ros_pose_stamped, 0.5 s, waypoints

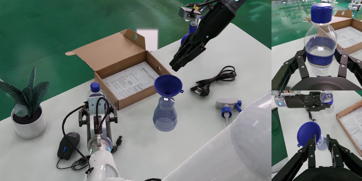R 492 -64 226, 12 74 -67, 84 -43 -33, 27. L 621 159 84, 83 -48 -28, -50 -86 0, 65. Camera -162 590 1050, 56 -42 -72, -61 -79 0
right_pose: {position: {x: 0.4921, y: -0.0641, z: 0.2255}, orientation: {x: -0.810, y: -0.419, z: -0.243, w: 0.330}}
right_gripper: {position: 0.0268}
left_pose: {position: {x: 0.6206, y: 0.1587, z: 0.0841}, orientation: {x: 0.771, y: -0.208, z: 0.581, w: 0.156}}
left_gripper: {position: 0.0646}

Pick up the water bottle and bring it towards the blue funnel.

right_pose: {position: {x: 0.4921, y: -0.0640, z: 0.2254}, orientation: {x: -0.810, y: -0.418, z: -0.244, w: 0.332}}
right_gripper: {position: 0.0277}
left_pose: {position: {x: 0.6206, y: 0.1587, z: 0.1441}, orientation: {x: 0.771, y: -0.207, z: 0.581, w: 0.156}}
left_gripper: {position: 0.0243}
